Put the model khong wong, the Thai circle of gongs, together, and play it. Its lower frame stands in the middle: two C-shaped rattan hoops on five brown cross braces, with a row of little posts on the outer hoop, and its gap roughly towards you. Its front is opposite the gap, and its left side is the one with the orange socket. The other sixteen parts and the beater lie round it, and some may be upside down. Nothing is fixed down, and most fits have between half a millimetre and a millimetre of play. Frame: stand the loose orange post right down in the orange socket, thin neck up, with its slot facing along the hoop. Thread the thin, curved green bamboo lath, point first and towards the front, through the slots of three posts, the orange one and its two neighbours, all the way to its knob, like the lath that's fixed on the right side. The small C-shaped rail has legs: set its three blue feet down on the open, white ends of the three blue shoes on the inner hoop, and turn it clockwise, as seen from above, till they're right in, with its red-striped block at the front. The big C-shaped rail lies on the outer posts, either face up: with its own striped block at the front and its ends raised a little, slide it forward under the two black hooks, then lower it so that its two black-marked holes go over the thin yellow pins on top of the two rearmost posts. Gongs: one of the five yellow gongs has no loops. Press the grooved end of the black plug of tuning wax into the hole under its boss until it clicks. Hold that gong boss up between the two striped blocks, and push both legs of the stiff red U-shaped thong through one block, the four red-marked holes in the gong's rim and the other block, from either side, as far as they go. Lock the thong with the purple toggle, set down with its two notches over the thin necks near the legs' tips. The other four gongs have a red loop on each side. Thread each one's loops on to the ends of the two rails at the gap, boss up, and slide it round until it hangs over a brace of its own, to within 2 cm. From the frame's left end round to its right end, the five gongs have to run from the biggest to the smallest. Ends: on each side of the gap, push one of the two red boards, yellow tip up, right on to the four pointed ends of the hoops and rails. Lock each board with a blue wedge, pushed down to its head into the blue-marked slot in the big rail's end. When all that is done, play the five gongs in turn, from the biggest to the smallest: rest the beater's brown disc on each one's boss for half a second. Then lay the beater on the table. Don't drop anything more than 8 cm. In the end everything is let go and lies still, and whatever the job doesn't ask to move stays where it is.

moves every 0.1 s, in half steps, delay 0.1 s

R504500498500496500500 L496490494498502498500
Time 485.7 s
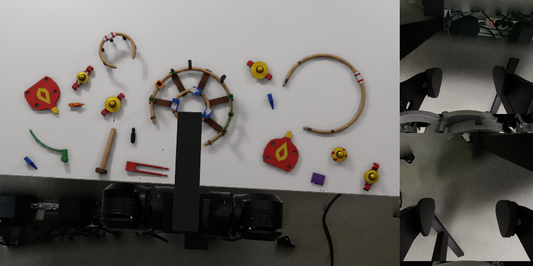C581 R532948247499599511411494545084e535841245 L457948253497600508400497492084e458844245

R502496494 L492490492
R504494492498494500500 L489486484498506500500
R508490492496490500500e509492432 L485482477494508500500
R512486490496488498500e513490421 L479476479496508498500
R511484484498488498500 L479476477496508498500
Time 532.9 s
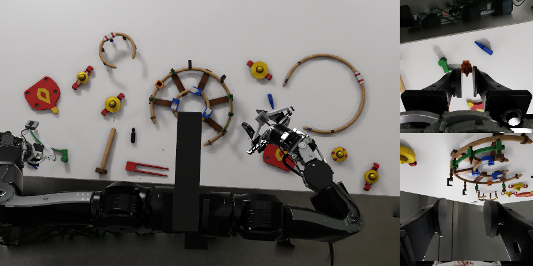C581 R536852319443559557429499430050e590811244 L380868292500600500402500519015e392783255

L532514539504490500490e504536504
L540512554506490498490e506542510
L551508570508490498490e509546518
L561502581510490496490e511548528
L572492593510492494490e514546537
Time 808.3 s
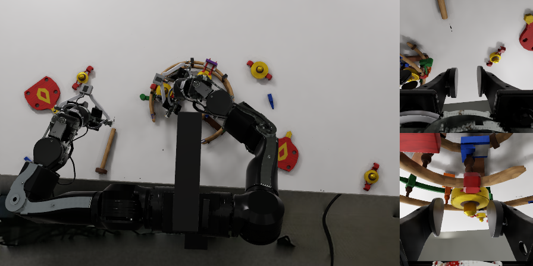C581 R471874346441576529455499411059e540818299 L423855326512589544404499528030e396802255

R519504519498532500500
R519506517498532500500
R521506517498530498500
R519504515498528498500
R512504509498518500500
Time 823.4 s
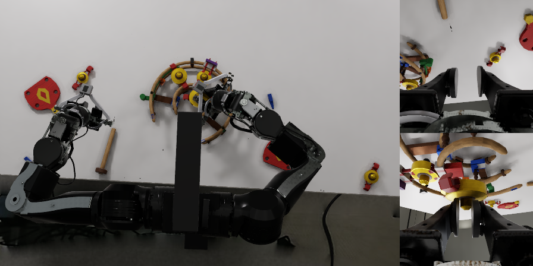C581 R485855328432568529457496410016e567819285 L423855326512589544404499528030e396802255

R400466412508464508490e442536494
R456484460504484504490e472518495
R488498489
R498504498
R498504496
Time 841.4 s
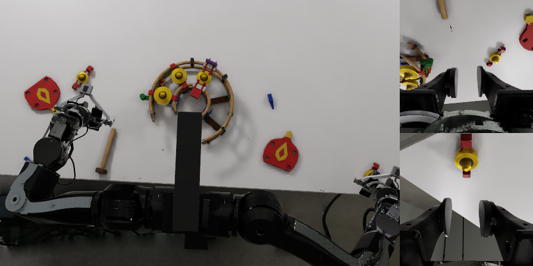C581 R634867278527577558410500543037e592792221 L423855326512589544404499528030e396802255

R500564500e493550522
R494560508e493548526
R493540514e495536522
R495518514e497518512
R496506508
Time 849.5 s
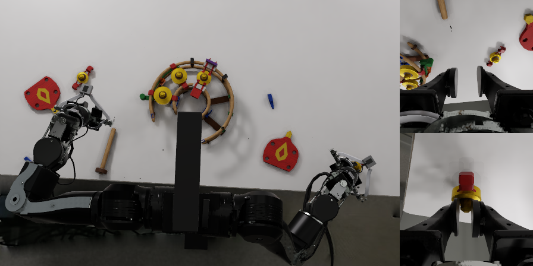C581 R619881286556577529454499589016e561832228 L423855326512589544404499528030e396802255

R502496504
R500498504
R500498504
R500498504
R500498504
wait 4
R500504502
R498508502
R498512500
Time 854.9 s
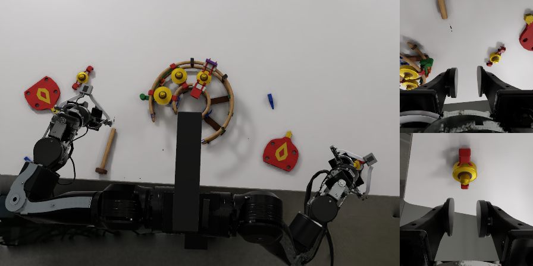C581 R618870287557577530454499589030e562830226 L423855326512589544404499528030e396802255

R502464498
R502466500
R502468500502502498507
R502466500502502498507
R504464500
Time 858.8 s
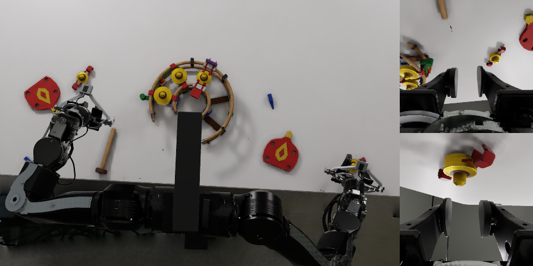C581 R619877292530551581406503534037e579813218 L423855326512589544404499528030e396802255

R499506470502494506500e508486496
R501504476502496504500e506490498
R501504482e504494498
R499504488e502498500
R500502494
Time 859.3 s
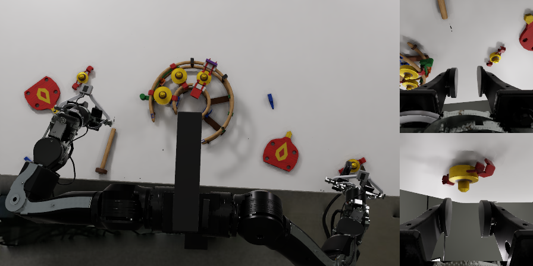C581 R619878288526550583405500530037e581811218 L423855326512589544404499528030e396802255

R500502494
R500502496
R500502496
R500504496
R500502496
hold
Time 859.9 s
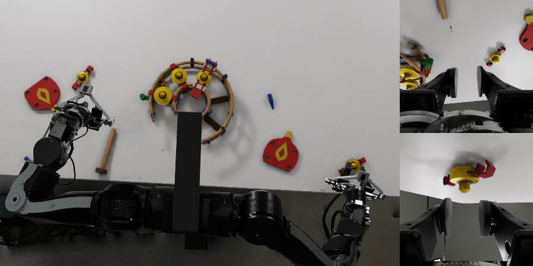C581 R619878288526550582405500531037e581811218 L423855326512589544404499528030e396802255

hold
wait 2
R500504502502500502500
R500510504
R502514504
R500510508
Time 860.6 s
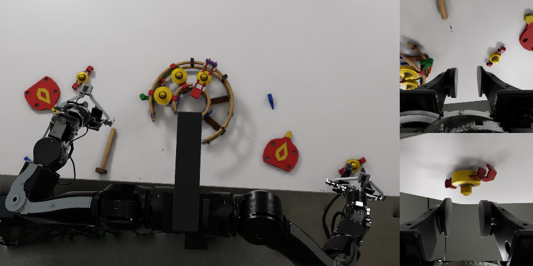C581 R620879287526550583405499531037e581811219 L423855326512589544404499528030e396802255

R498510506
R498510504
R498510506
R500510504
R498508504
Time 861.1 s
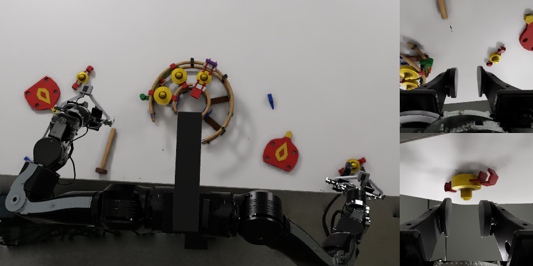C581 R620881288526550583405499531037e580813220 L423855326512589544404499528030e396802255

R498508504
R498508504
R498508504
R498506504
R498506504
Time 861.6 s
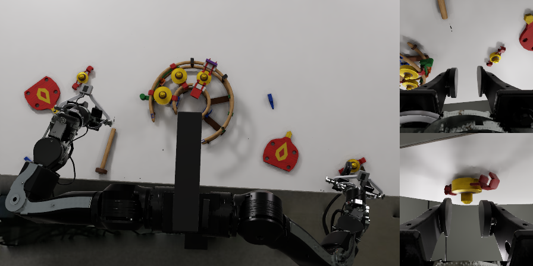C581 R620882289526550583405499531037e580814222 L423855326512589544404499528030e396802255

R498508502
R498508502
R498508502
R498508504
R498508504
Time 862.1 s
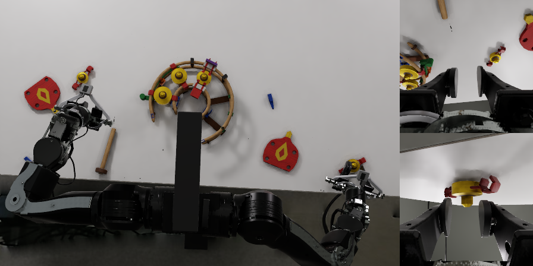C581 R621883289526550583405499531037e580815223 L423855326512589544404499528030e396802255

R496506504
R496504502
R498502502
R498502500500500500463
R498502500500500500463
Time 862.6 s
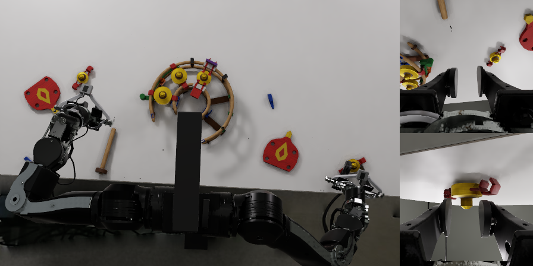C581 R620884289526550583405499531023e580815223 L423855326512589544404499528030e396802255

R498502500500500500477
R498502500500500500485
R498502500500500500485
R500502500500500500485
hold
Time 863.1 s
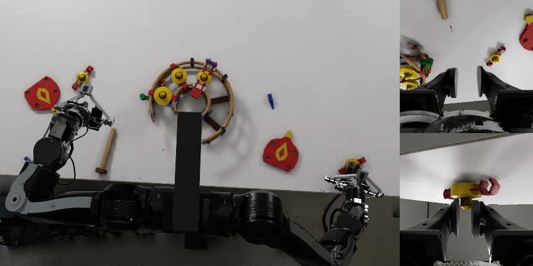C581 R620884290526549583405498531016e580815223 L423855326512589544404499528030e396802255

hold
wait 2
R498488498
R498476494
R498468492
R504462490
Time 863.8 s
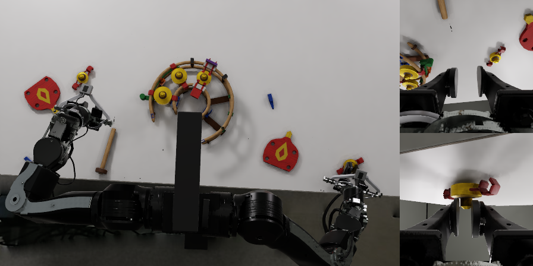C581 R618883288525551582405498530016e580814221 L423855326512589544404499528030e396802255

R506460494
R504460494
R504464494
R504464496
R504462498
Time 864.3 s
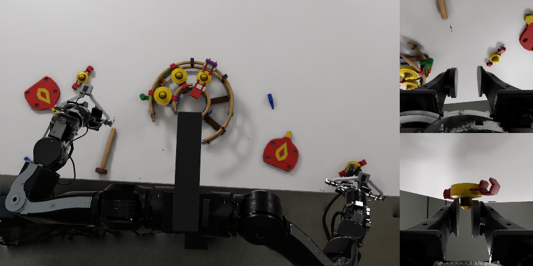C581 R618876287525551582405498531016e581808216 L423855326512589544404499528030e396802255

R504460500
R502460500
R502460498
R502460498
R502464498
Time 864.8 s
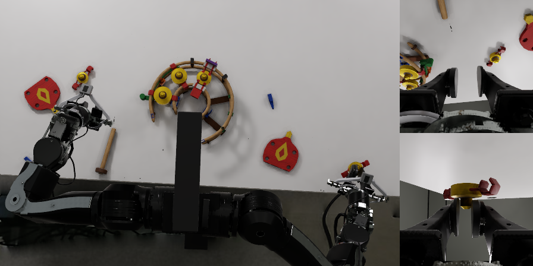C581 R618868286526551582405498531016e582802212 L423855326512589544404499528030e396802255

R502466500
R502464502
R502460504
R502460504
R502460504
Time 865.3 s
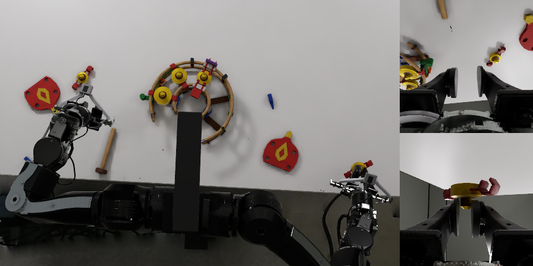C581 R618861285526551582405498531016e583796209 L423855326512589544404499528030e396802255

R502462504
R500464504
R500466504
R500464506
R500462506
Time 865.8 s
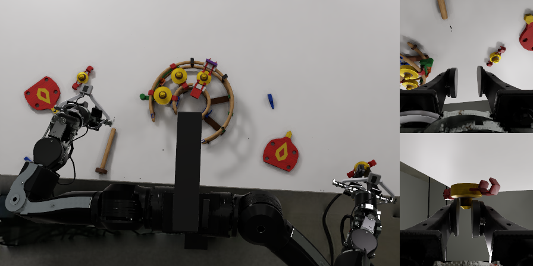C581 R618854285526551582405498531016e583792207 L423855326512589544404499528030e396802255

R500460506e489496484
R500462504e483502483
R500458504
R498464504
R496478504e490504492
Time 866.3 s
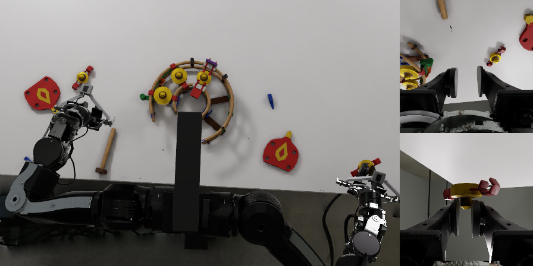C581 R619846285526550582405499531016e581790204 L423855326512589544404499528030e396802255

R498490502e492510494
R498492504
R500490508
R498490508
R498490508
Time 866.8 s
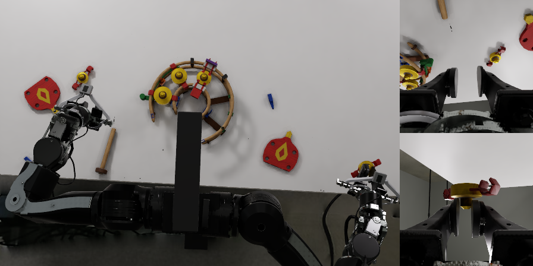C581 R618846285526551582405498531016e580790203 L423855326512589544404499528030e396802255

R498494506
hold
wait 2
R492508502500500502490e498506500
R466530503498500506490e488522499
R428560511495502512490e476546497
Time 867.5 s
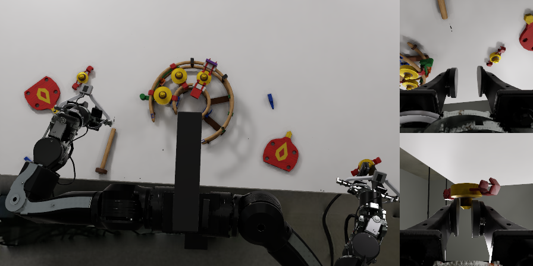C581 R617846286526550583405498531016e578794203 L423855326512589544404499528030e396802255

R387582523493502518490e462570500
R348582548497498524490e452590508
R317562576503494528490e445602520
R300534596509492530490e439608535
R294498609517490529490e438604547
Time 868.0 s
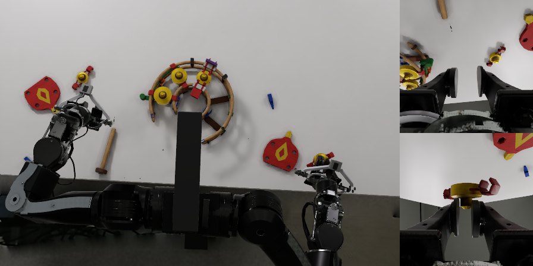C581 R581865296515559579406483530016e569810206 L423855326512589544404499528030e396802255

R302466610521488529490e440594557
R328446597521488527490e446578558
R367440576519490521490e458558552
R418456547515494513490e473536535
R461478522508498508490e487516517
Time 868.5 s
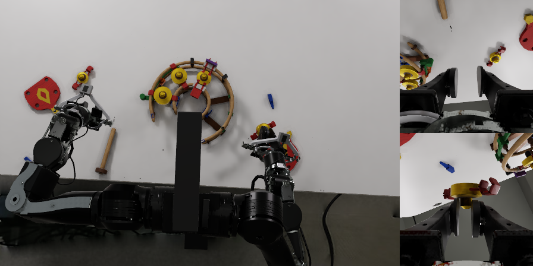C581 R545856315498549587409463519016e559827216 L423855326512589544404499528030e396802255

R488494506
R496498500
R496498500
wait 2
R490500504500496500490e502502506
R469500515504486500490e507506518
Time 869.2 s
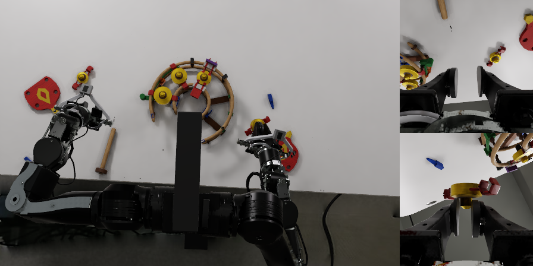C581 R544855316497549587410461519016e558829219 L423855326512589544404499528030e396802255

R439500529508472498490e511512534
R408500538512458496490e518518551
R386498539516448493490e523518567
R369498534520438491490e527518581
R363502522519432487490e530512591
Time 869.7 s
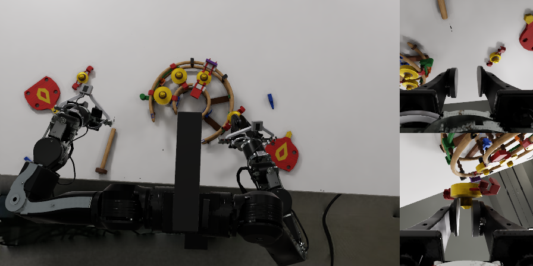C581 R520855322467539586409464481016e561831230 L423855326512589544404499528030e396802255

R368510506519428483490e532506599
R380518491521426479490e532498601
R401530476519428475490e530490599
R425540467517430471490e528484595
R452546464513436469490e526478587
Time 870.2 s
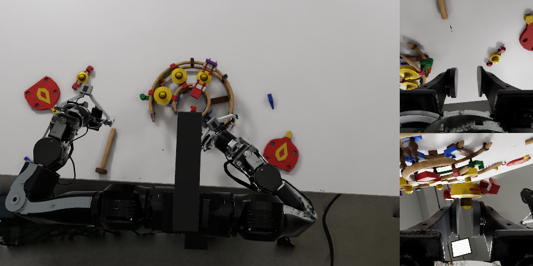C581 R491860317427537557435484426016e567832250 L423855326512589544404499528030e396802255

R477550467511446472490e523476577
R497546474509456474490e521476561
R507540480505468478490e516478545
R512524492503482486490e511486530
R508512500502492494490e505492514
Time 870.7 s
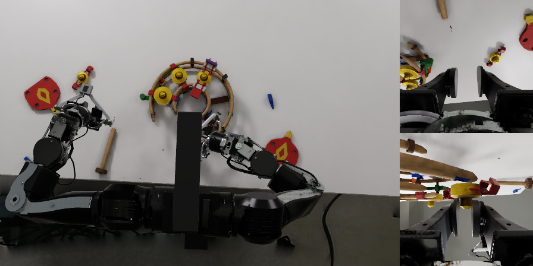C581 R487870309419549532462498408016e571828263 L423855326512589544404499528030e396802255

R506506504
R504504502
R504504500
R504504500
R504506500
R504504500
R504502500
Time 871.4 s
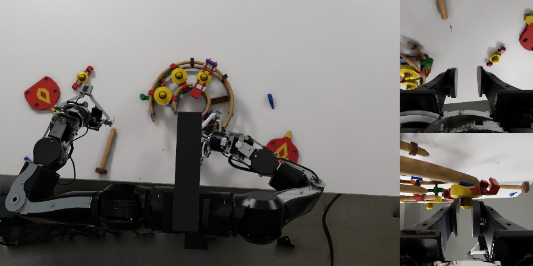C581 R488870309419549532463498407016e572827265 L423855326512589544404499528030e396802255

hold
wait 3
R502500502
R504500502
R504500502
R506502502502500500490
